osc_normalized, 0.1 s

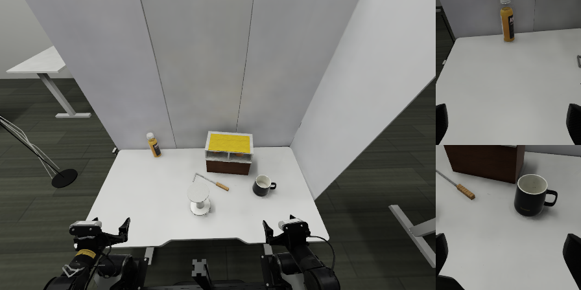R 117 -281 242, 85 16 -50, 18 -98 -2, 101. L 112 321 271, 88 6 -47, 2 -100 -9, 101. Camera -106 -50 901, 68 -1 -73, -1 -100 0

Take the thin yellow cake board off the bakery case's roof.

[0.025, 0.000, 0.009, 0.000, 0.044, -0.003, -1.00, 0.046, 0.016, 0.001, 0.040, 0.012, -0.001, -1.00]
